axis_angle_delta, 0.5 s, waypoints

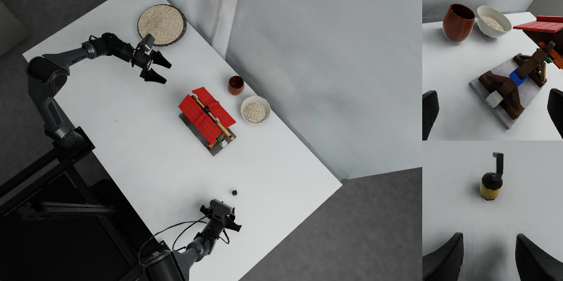R 317 -304 29, 63 17 -75, 38 -92 12, 46. L 457 248 171, 46 -78 -43, -63 -63 45, 97. Camera 259 -277 1132, 16 20 -97, 77 -64 0

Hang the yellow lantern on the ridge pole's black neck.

right position: 2.8 1.2 0.6; rotation: 0.77 -0.61 -0.19 9.1; gripper: 4.6
left position: 0.0 0.0 0.0; rotation: 0.34 -0.05 -0.94 0.1; gripper: 9.7
